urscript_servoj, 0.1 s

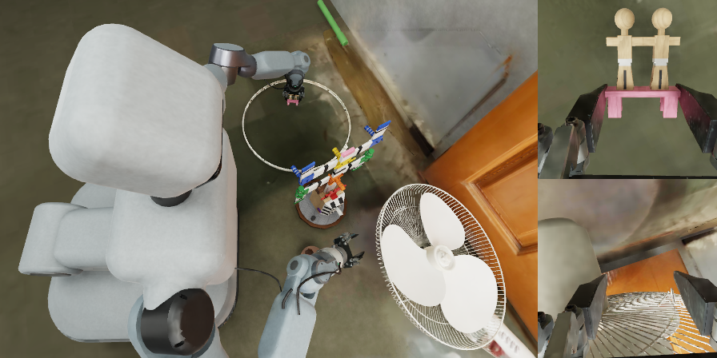R joints 147 -47 137 114 -101 8 -47, 461 -16 281, 70 36 -62, -26 93 24, 57. L joints 52 -34 -9 -41 -130 29 -47, 300 715 67, 2 15 -99, 99 -12 1, 55. Camera 159 -190 1290, 1 38 -93, 100 -3 0
servoj([2.5574, -0.8223, 2.3957, 1.9908, -1.7678, 0.1472, -0.8232]) # right
rq_move(112) # right
servoj([0.9017, -0.6009, -0.1538, -0.7163, -2.2689, 0.5042, -0.8224]) # left
rq_move(116) # left

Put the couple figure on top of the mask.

rq_move(109) # right
servoj([0.9155, -0.5950, -0.1566, -0.7324, -2.2732, 0.5009, -0.8224]) # left
rq_move(218) # left
